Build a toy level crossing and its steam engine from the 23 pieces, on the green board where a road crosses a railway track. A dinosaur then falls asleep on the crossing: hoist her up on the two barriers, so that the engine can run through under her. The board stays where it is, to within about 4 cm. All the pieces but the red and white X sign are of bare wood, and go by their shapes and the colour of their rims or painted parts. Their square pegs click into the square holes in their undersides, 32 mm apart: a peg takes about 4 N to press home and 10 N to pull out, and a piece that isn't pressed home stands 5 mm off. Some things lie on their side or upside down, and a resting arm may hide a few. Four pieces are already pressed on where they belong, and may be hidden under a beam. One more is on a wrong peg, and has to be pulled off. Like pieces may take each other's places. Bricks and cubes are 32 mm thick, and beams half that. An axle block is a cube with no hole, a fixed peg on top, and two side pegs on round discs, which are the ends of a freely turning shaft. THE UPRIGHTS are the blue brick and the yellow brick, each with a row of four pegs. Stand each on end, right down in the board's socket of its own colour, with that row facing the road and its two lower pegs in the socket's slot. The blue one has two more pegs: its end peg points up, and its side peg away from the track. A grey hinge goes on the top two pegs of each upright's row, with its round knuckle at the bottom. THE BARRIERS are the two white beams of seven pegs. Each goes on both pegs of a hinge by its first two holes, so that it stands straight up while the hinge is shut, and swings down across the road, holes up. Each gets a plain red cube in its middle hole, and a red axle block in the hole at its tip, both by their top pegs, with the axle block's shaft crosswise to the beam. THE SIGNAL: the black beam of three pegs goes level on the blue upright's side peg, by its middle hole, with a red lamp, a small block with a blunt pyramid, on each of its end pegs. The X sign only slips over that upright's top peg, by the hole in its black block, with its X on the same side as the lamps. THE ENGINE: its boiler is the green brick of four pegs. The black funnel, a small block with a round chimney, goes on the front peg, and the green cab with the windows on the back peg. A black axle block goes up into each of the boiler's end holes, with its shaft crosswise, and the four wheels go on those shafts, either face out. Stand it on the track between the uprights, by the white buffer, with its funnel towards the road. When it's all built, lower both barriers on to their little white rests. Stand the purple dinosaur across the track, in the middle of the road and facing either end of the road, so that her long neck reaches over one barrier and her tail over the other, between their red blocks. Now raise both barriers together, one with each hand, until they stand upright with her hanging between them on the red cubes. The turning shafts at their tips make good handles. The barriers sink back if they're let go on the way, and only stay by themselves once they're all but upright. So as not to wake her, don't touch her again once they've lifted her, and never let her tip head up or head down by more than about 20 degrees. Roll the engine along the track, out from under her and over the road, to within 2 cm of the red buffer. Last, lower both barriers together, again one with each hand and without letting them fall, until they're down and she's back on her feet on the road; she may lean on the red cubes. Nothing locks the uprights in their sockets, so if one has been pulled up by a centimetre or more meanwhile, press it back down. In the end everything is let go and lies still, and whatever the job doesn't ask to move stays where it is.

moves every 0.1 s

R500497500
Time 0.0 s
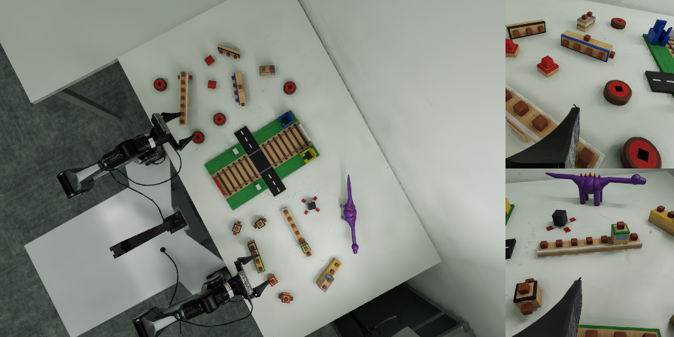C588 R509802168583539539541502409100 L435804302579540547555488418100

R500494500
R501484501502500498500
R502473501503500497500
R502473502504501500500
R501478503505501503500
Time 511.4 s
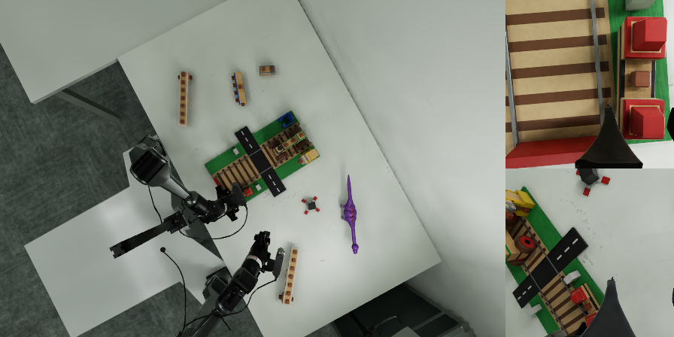C588 R512786198532587537488543410048 L480824231530594516546500411047

L500503500
L496490499
L492477497
L496468504501497499500
L503461513501493499500
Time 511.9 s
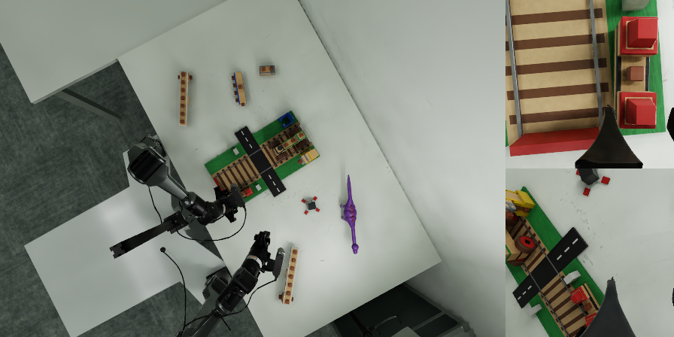C588 R512786198532587537488543410048 L479819231531593517547501412047

L511468525501488498500
L517476534502485498500
L516485533502486499500
L516487536502486498520
L517489539503485498520
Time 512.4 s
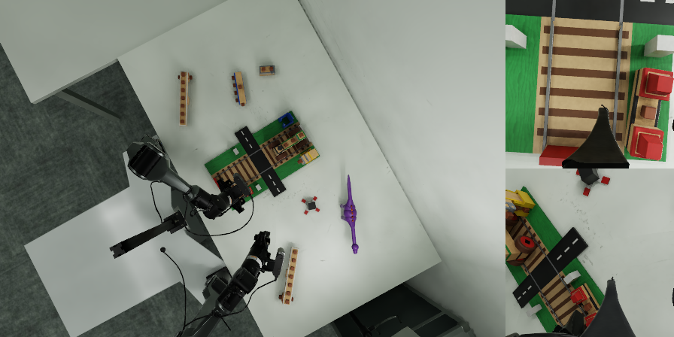C588 R512786198532587537488543410048 L485813242530592524561501420061

L518490542503484497511
L518491544504483497500
L516493545504483498500
L515494546504483498500
L513496547504484498500
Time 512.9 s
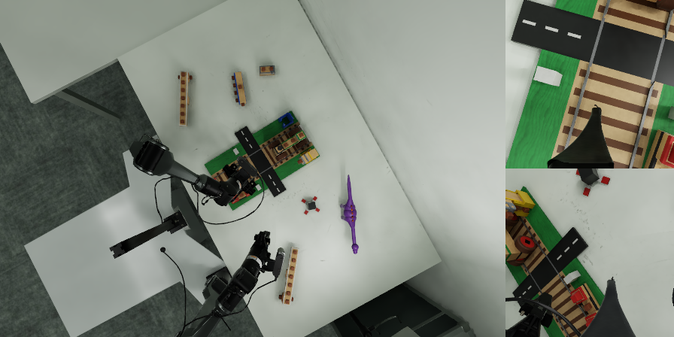C588 R512786198532587537488543410048 L492812258527590534576501435067

L511496548504484498500
L509497548505484499500
L508497548505483499500
L506497549505483499500
L505497549504483498500
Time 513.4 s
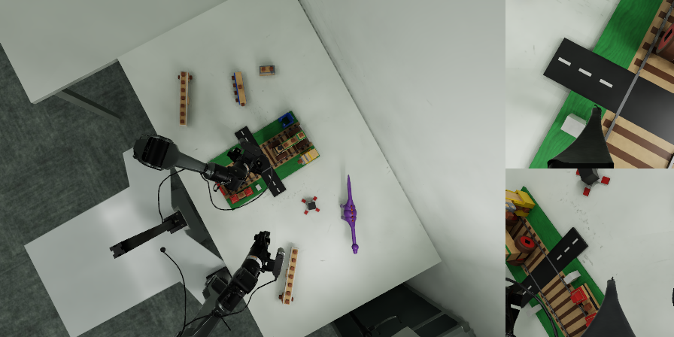C588 R512786198532587537488543410048 L496812277521588543588502453067

L502497549504484498500
L501497549505484499500
L500498548505484499500
L498498549505484499500
L495498549505484499500
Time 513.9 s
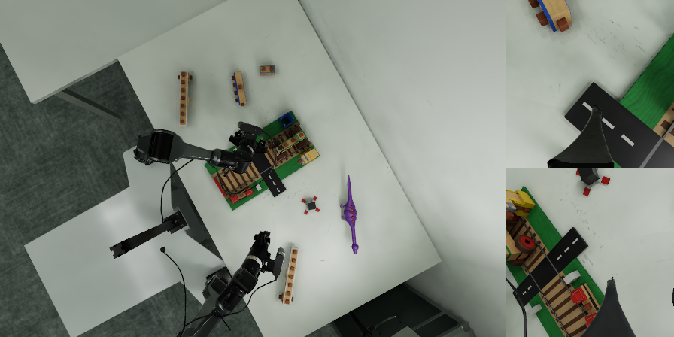C588 R512786198532587537488543410048 L497813295514585552596502472067

L494498549505484499500
L493499549505485499500
L492500549504485499500
L491500548504485498500
L490500546504485498500
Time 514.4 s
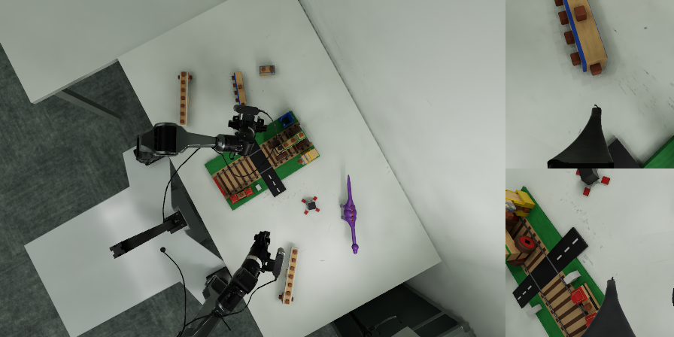C588 R512786198532587537488543410048 L494814314504582558600501491067

L489501545505486498500
L489501545505486499500
L487503543504487499500
L487503539504489499500
L488502533503491499500
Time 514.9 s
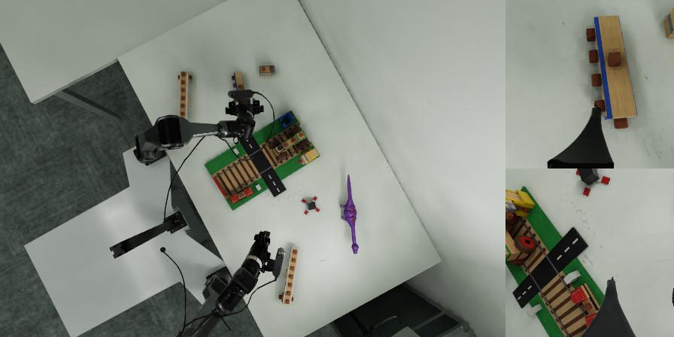C588 R512786198532587537488543410048 L488816330494578562600500509067

L490502527503493499500
L492502520502494500500
L493503516501495500500
L493504514501496500500
L494503513501497500500
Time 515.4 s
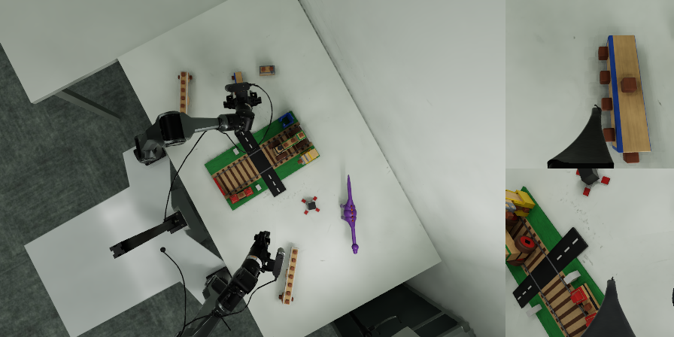C588 R512786198532587537488543410048 L486818337491577563599500515067

L495503511
L494503510501498500500
L494503510
L494503510501497501500
L495502508
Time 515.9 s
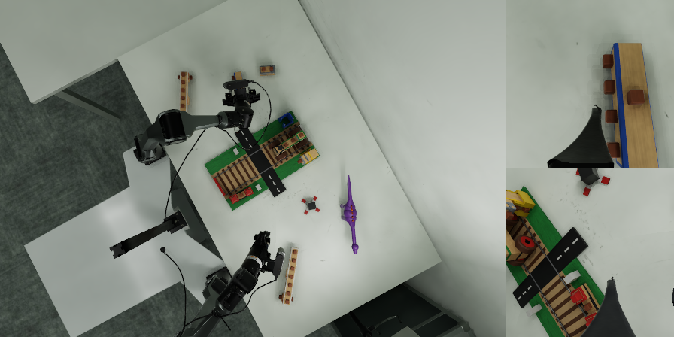C588 R512786198532587537488543410048 L484820340490577563599500517067

L496501506
L498498504
L498497504
L498497503
L498497503
L498497503
L499497502
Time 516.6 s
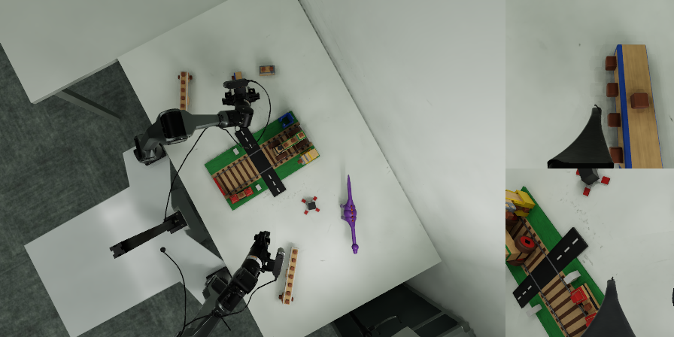C588 R512786198532587537488543410048 L484820341489577563598500518067

L499498502
L499498501
hold
hold
hold
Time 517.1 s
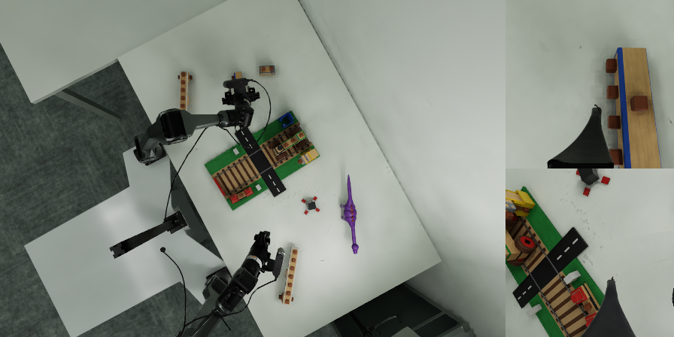C588 R512786198532587537488543410048 L484820341488576563598500518067

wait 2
L499506505
L498513510
L498517514
L499520514
L500520512
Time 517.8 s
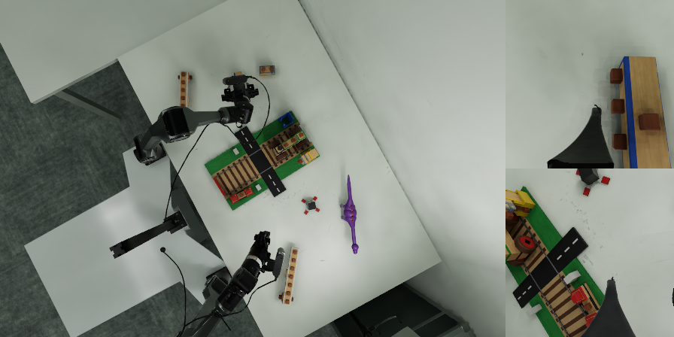C588 R512786198532587537488543410048 L482824346487576564598501520067

L500519510
L500517508
L500515507
L500513506
L500512504
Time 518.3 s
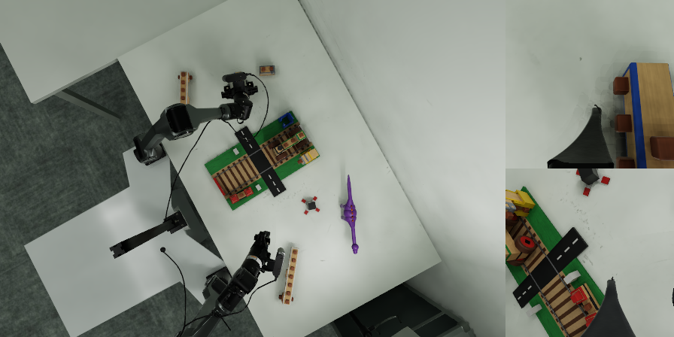C588 R512786198532587537488543410048 L482828350487576564598501519067

L500509502
L501507500
L501505498
L501505498
L501505498499501499460
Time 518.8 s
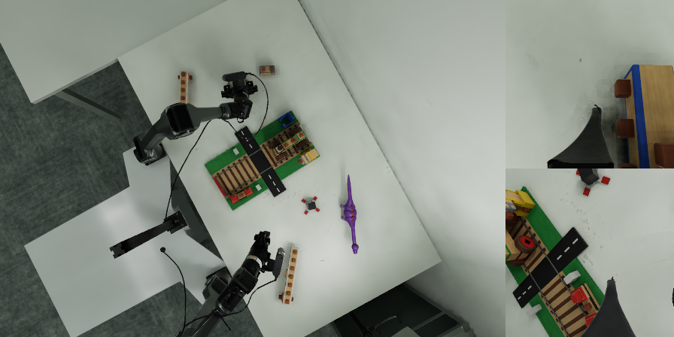C588 R512786198532587537488543410048 L482829351487576564598501519060

L501505498499501499460
L501504498499501499460
L501503498499500499460
L500503499499500499460
L500503499499500500460
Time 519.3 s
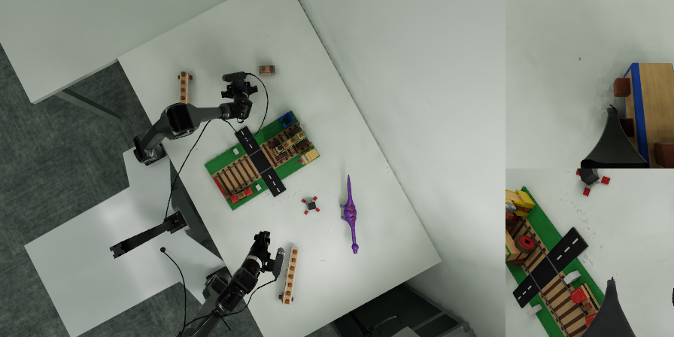C588 R512786198532587537488543410048 L482830351488576564598500519043

L499491499
L498479499
L503463499498499498490
L508448501496499495490
L503449497491495492490
L496458492485493491490
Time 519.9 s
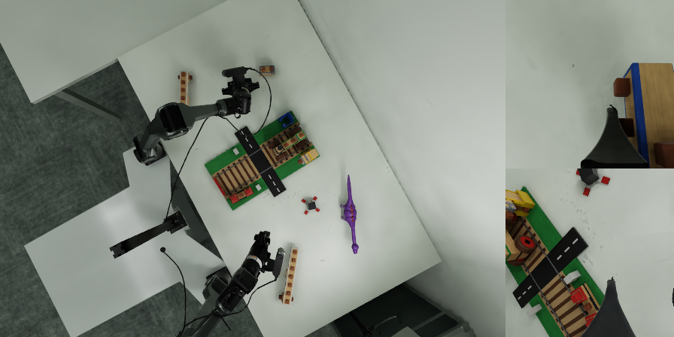C588 R512786198532587537488543410048 L484819350491581557598496521043

L489474485481491491490
L487484481479491491490
L490490479479491491490
L492491477479492490490
L495493475480492490490
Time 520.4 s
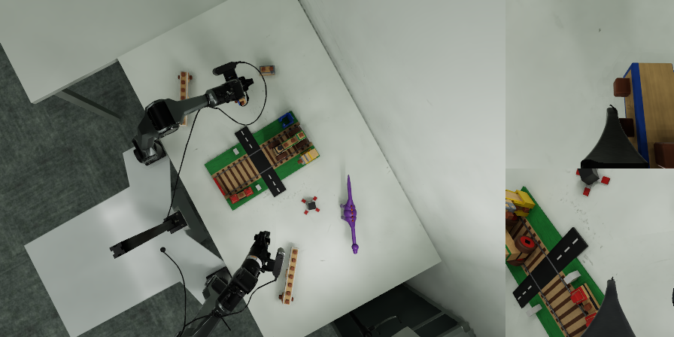C588 R512786198532587537488543410048 L479817343496595532593491537043

L497493475480492489490
L498493474480492488490
L499493474480493488490
L502491474480493487490
L505490475481492486490
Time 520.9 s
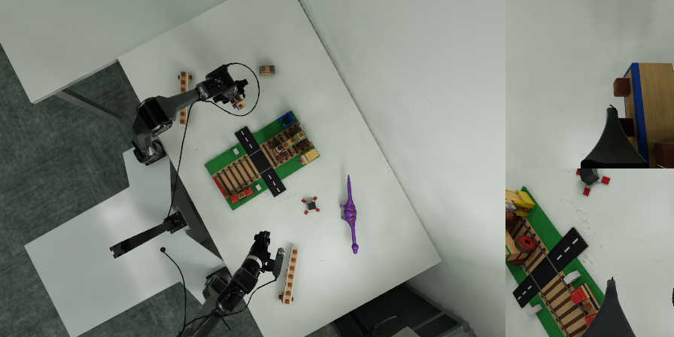C588 R512786198532587537488543410048 L478818334508600505585491552043

L507488477482492485490
L509487478482491485490
L511485481483491484490
L512484483484490483490
L514483486485490483490
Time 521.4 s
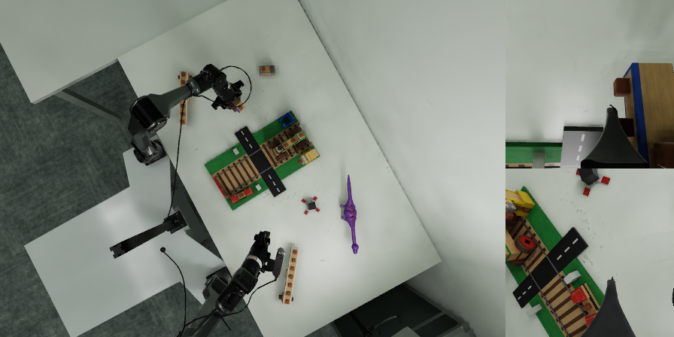C588 R512786198532587537488543410048 L479817326525595483574493567043

L515482488485489483490
L516481491486488482490
L515481493487487482490
L515481497488487482490
L515481500489486482490
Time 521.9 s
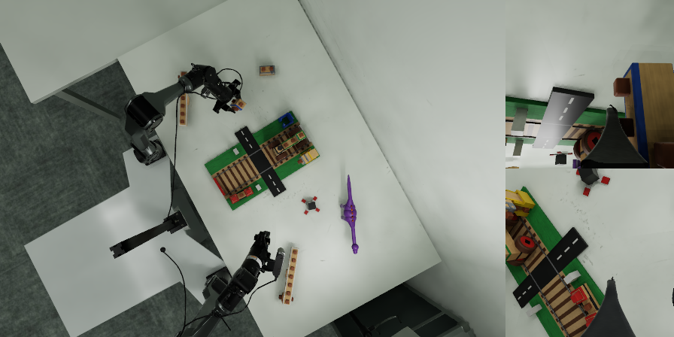C588 R512786198532587537488543410048 L482815323546584471557496582043

L515483504489485483490
L514484506490485483490
L512489510491484484490
L510494512492484485490
L508495510495488488490
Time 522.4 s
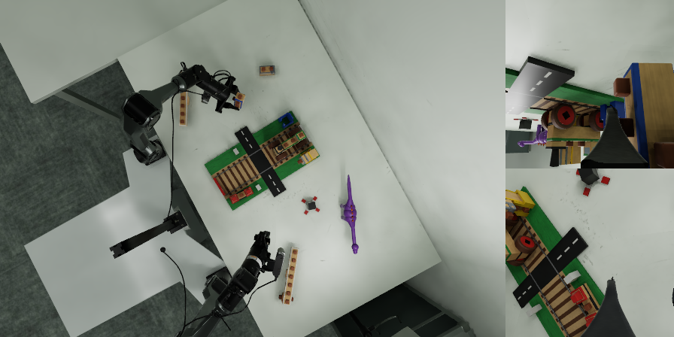C588 R512786198532587537488543410048 L485815326566570475535501594043

L506498507497493492490
L505500504499497494490
L504501503500498496490
L504501503500498496490
L504501504500498496490
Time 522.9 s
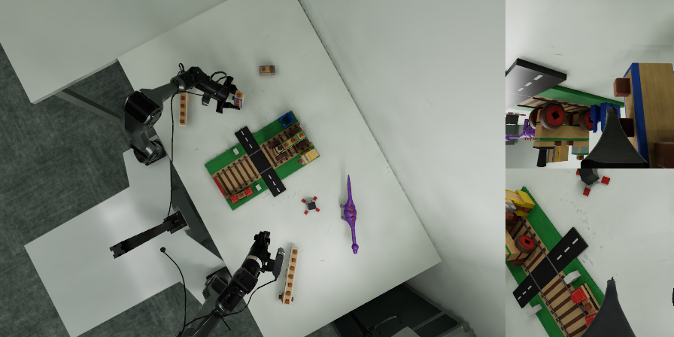C588 R512786198532587537488543410048 L484818327570568477529502596043

L504501504500498496490
L504500503501499496490
L505497502501500496490
L505494502501500496490
L505493502501500497490
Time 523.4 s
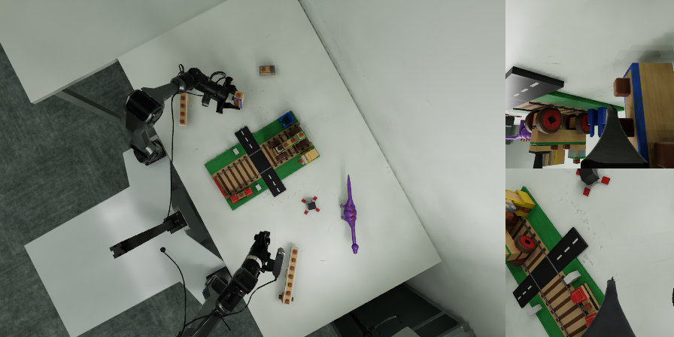C588 R512786198532587537488543410048 L484820327571567479527502596043

L505492501501500497490
L505492501501501497490
L505493501501501497490
L504493500
L504494500
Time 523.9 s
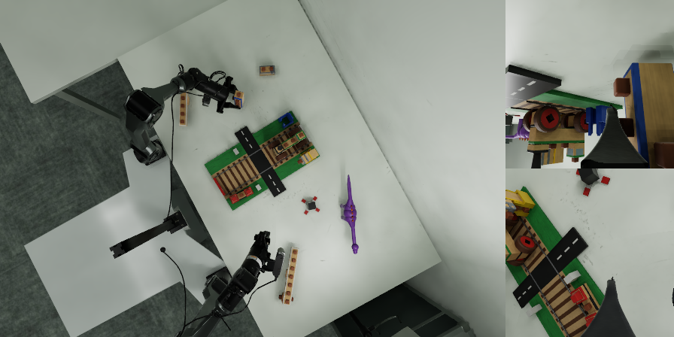C588 R512786198532587537488543410048 L485820328572566479526501596043

L503495500
L502496499
L501497498
L500498498
hold
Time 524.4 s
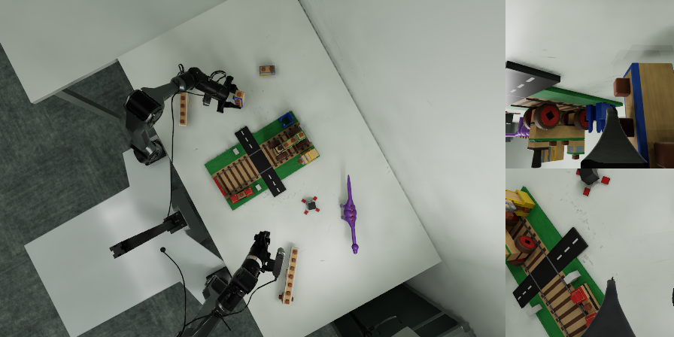C588 R512786198532587537488543410048 L485819328572566479527501596043

hold
hold
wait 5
L500505500
L499509500
L499512500
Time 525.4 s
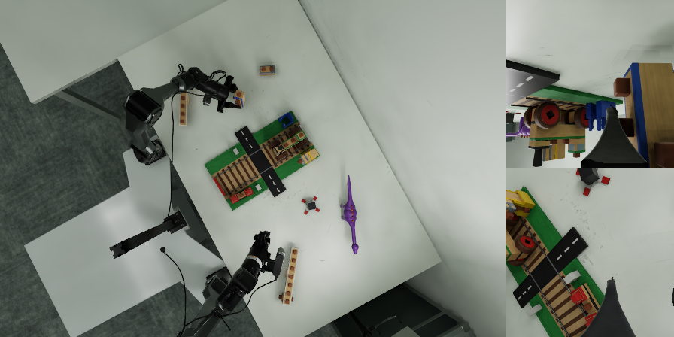C588 R512786198532587537488543410048 L486818328573565479528499596043

L498515500
L497517499
L497516500
L497513500
L497511501498499502490
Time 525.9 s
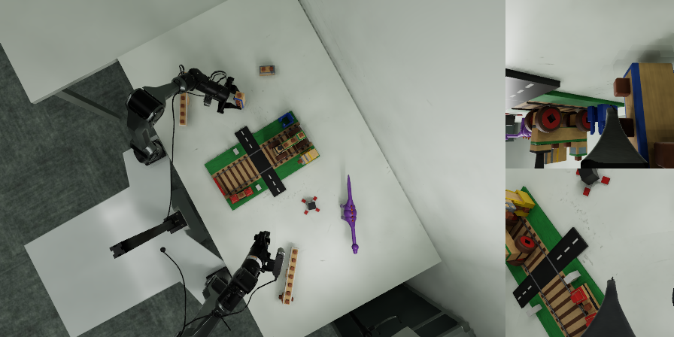C588 R512786198532587537488543410048 L486820327574564479529499596043

L497510501498499502517
L497510501498498502517
L497509501498498501515
L497509501
L497508500
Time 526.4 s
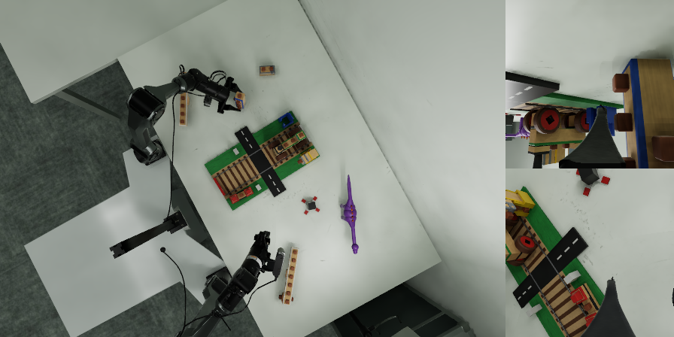C588 R512786198532587537488543410048 L486822328574564479528500596058

L497506500
L498503500
L490494503
L482485504500500501500
L474476506
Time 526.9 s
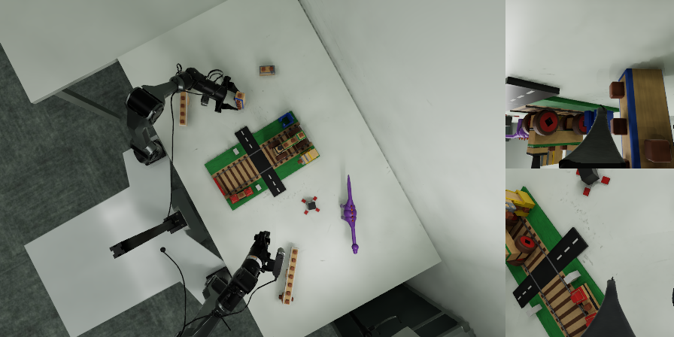C588 R512786198532587537488543410048 L482821329573565480526501597058

L471469505
L476463505500503499500
L482460504500503499500
L487458498503507502500
L488458493506510506500
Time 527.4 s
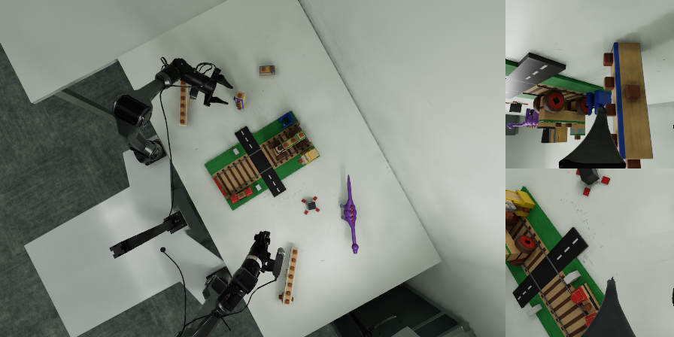C588 R512786198532587537488543410048 L474808332572566478529500596058

L489469485508513510500
L489481481508514512500
L491491479508515513500
L491496480509515513500
L492498482510514513500
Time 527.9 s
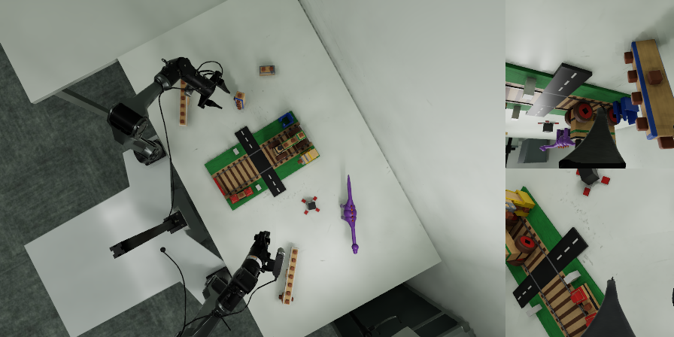C588 R512786198532587537488543410048 L470803325556578472547498588058

L492498484510513513500
L492499486510513512500
L492499487510512511500
L492499489511512511500
L492499491512512511500
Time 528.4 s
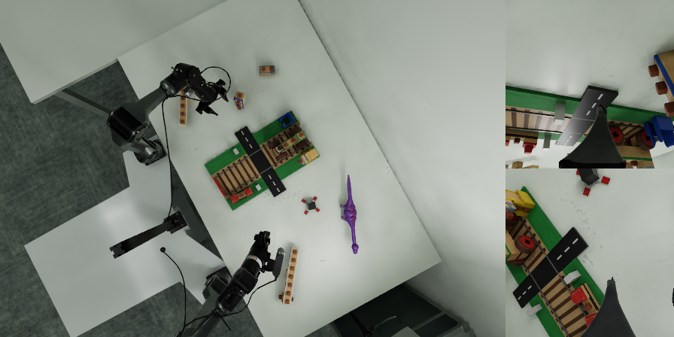C588 R512786198532587537488543410048 L467805319537589474563497578058

L492499492513513512500
L492499493514514512500
L492498495516515512500
L492497497517515511500
L493496500517514511500
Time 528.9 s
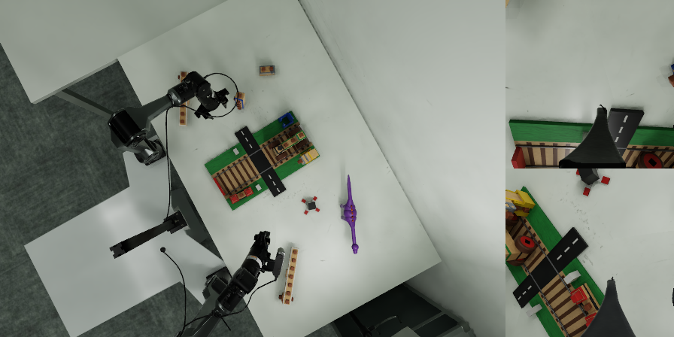C588 R512786198532587537488543410048 L464807316516598485578497562058

L495494502518514510500
L497493503519514509500
L498491504519514508500
L500490506520514507500
L502488507520514507500
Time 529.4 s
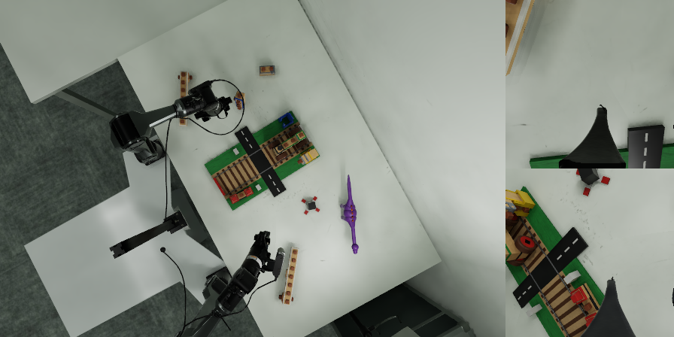C588 R512786198532587537488543410048 L462807315501600505590497543058

L505487507521515506500
L506486508521515505500
L509484508521514503500
L511483508521514502500
L513482507520514501500
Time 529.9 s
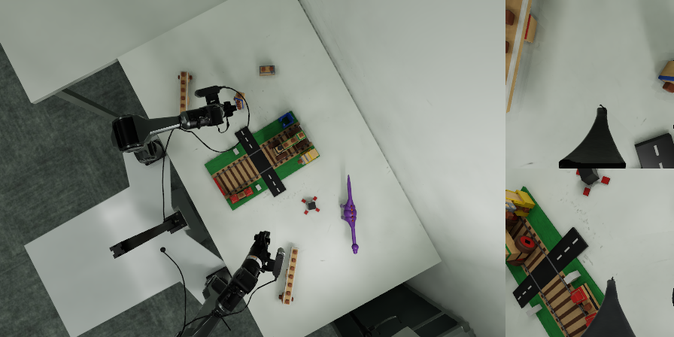C588 R512786198532587537488543410048 L465804317497595530598497522058

L515482506520514500500
L516481505520514500500
L518481504520514499500
L520481503520515499500
L521481502520515498500
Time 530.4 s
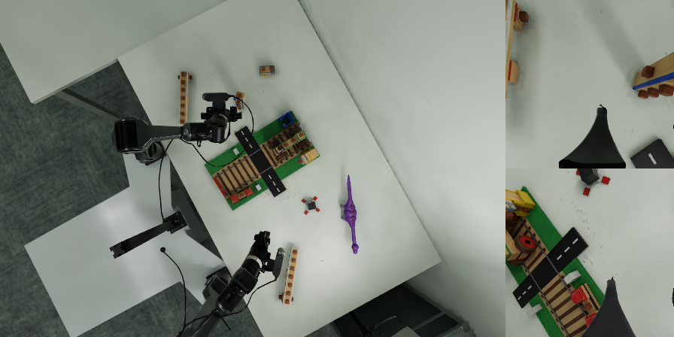C588 R512786198532587537488543410048 L471799317503585553600496500058

L523481501520516498500
L525482499520516497500
L527486501520517497500
L527491503519516497500
L522494503514512498500
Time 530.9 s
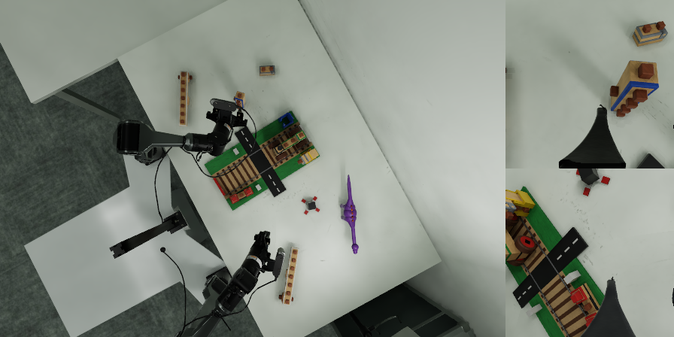C588 R512786198532587537488543410048 L479795318516569570598499478058

L515499505509507498500
L509502507505504498500
L507504507503502498500
L507503507502502498500
L507503507502502499500
